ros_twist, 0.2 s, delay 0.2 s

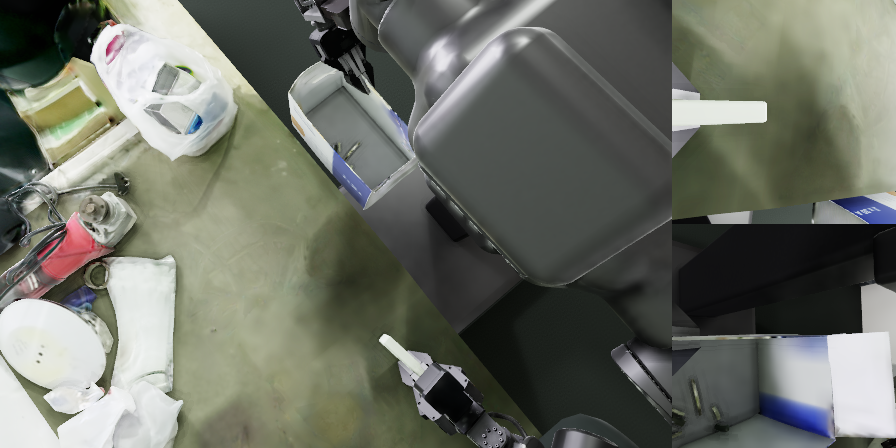R -44 -282 41, -2 77 -64, 100 0 -4, 3. L 205 141 42, 9 -61 -79, -99 -14 0, 14. Camera 237 -16 871, -10 -12 -99, -78 63 0

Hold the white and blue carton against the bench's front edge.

right_twist: {linear: {x: 0.061, y: 0.003, z: 0.180}, angular: {x: 0.00, y: 0.01, z: 0.00}}
right_gripper: {position: 0.000}
left_twist: {linear: {x: 0.000, y: 0.000, z: 0.000}, angular: {x: 0.00, y: 0.00, z: 0.00}}
left_gripper: {position: 0.000}
